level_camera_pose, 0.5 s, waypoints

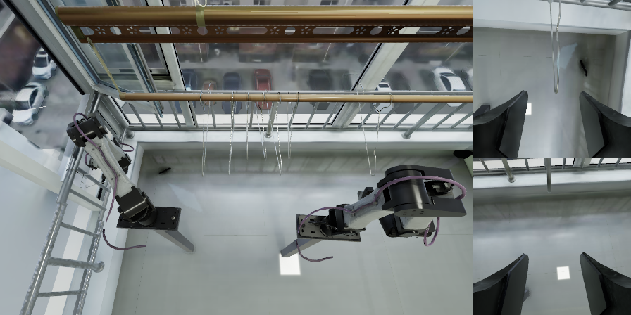R 491 859 294, 7 42 91, 100 -4 -5, 60. L -577 1089 484, -64 76 10, -3 -15 99, 60. Camera 857, 0 89 46, 100 0 0
R623715323507542591600496495060 L356772371436576510497485599060

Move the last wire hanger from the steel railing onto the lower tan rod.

R623715323507542591600496495061 L355778374474597501500499600061
